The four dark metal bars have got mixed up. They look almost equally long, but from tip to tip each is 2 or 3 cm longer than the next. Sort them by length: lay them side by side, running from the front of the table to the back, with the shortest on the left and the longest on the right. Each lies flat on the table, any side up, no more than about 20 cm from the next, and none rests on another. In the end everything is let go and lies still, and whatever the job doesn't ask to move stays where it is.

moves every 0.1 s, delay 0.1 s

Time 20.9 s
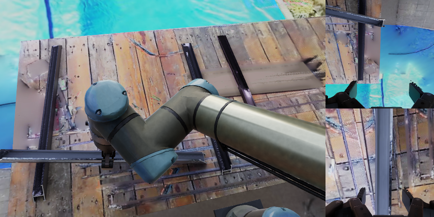C563 R476671297492600500504500400064 L400593303489588545402498479087

R498536500
R498528499
R498517499
R499513499
R500507500500500500460
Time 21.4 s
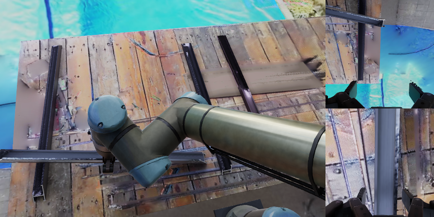C563 R475683297492600500505500400064 L400593303489588545402498479087

R500504499500500500460
R500501500500500500460
R500501499500500500460
R500497500500500500464
R500493500500500500464
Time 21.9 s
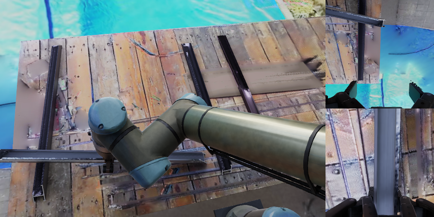C563 R475684297492600500505500400036 L400593303489588545402498479087

R500484500500500500464
R499477500
R499477500
R499483500
R500492501
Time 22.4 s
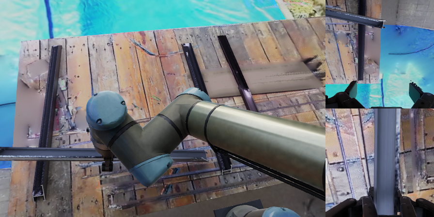C563 R476677297492600500505500400036 L400593303489588545402498479087

R500496501
hold
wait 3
R507494504
R514490508
R537490519500502500490
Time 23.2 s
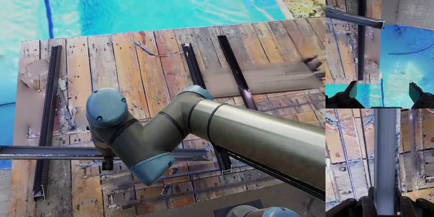C563 R477675298492600500505500400036 L400593303489588545402498479087

R553495526499504499490
R569500533499509499490
R569502534499512499490
R571504534500517500490
R569503535499520499490
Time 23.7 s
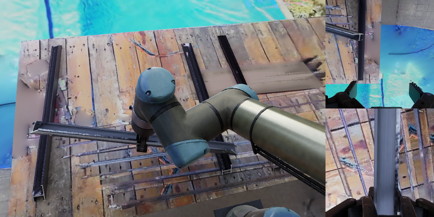C563 R502673310493600500493499400036 L400593303489588545402498479087

R568504534499524499490
R567504534499526499490
R567504532499527499490
R567503533499527499490
R566504532499527498490
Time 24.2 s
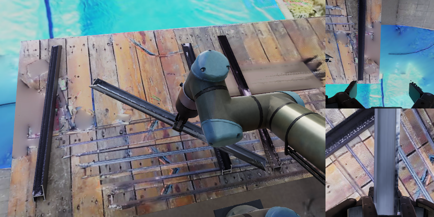C563 R533675326494600501456499410036 L400593303489588545402498479087

R567504533499528498490
R566504532499528498490
R567503534499528499490
R567504533499527499490
R567504534499527499490
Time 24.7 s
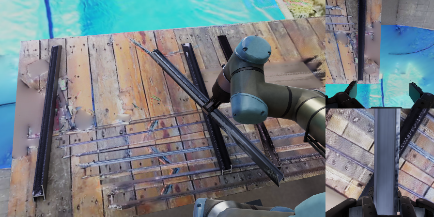C563 R562676341498600501423499437036 L400593303489588545402498479087

R568504534499526499490
R568504535499525499490
R570504535499521499490
R571504535499517499490
R572505535499512499490
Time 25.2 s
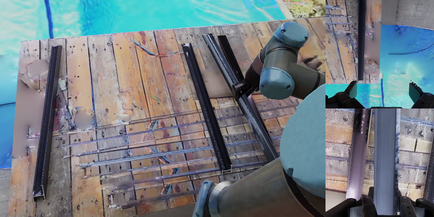C563 R593678357499600500405500470036 L400593303489588545402498479087

R572507535500509500490
R563515531500504500490
R555522527
R534526518
R521524511
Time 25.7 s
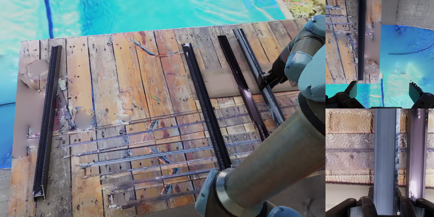C563 R621684371500600500402500479036 L400593303489588545402498479087

R506519503
R504514502
R501507500
R500504500
hold
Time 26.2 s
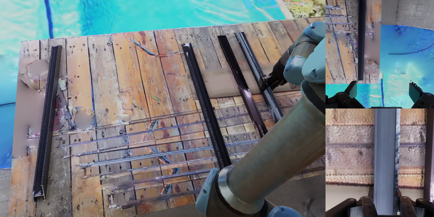C563 R625690373500600500402500479036 L400593303489588545402498479087

hold
hold
R500500500500500500528
R500500500500500500528
R499492500500500500528
R499484500500500500520
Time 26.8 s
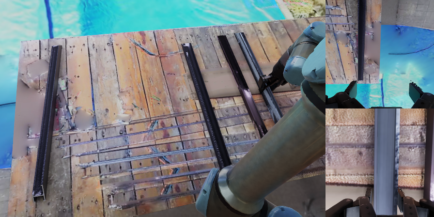C563 R625690373500600500402500479050 L400593303489588545402498479087

R490464499500500500508
R481450498
R458448494
R442457491
R426476488
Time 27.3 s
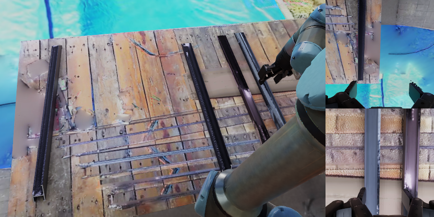C563 R616674371500600500402500479064 L400593303489588545402498479087

R423486488
R420497487500501500500
R420498488
R420500487500502500500
R420499488
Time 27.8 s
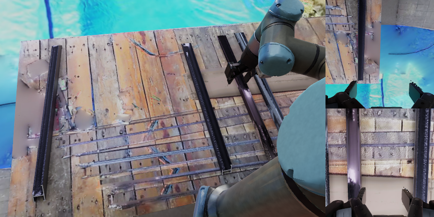C563 R581669366500600500402500480064 L400593303489588545402498479087

R420500487
R420500487500501500500
R420500487500502500500
R420500488
R420500488500502500500
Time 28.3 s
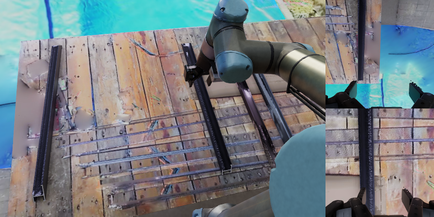C563 R545669360500600500402500482064 L400593303489588545402498479087

R420500487
R421500487499502500500
R421500487
R420500487500502500500
R420500487
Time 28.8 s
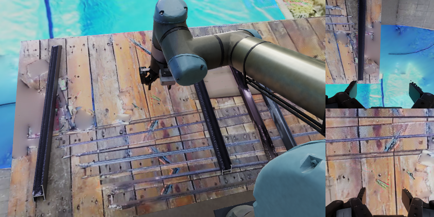C563 R509669354500600500401500485064 L400593303489588545402498479087

R420501487500502500500
R421501488
R420500487500502500500
R420500487
R420500486
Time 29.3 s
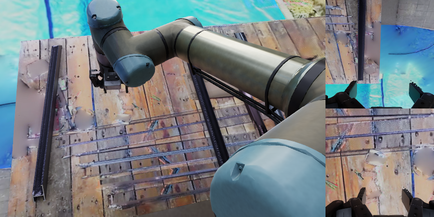C563 R473669348500600500401500487064 L400593303489588545402498479087

R421501487499501500500
R421501487
R420502487
R423505487
R426508487
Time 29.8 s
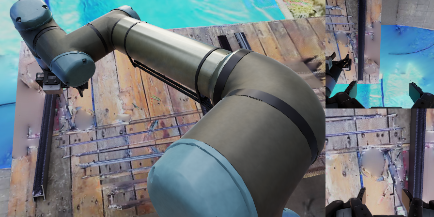C563 R438669343500600500401500488064 L400593303489588545402498479087

R446513491
R464516493
R487512497
R494505498
hold
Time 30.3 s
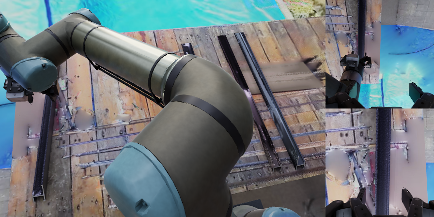C563 R419674340500600500401500488064 L400593303489588545402498479087

hold
R500508500
R500517500
R500531500500501500500
R501539499
R501536499
R501528499
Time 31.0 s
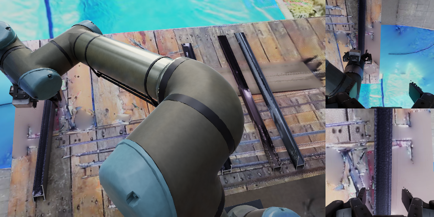C563 R419684340500600500401500489064 L400593303489588545402498479087

R501518500
R501515500
R501508500500500499460
R500505500500500499460
R500501500500500499460
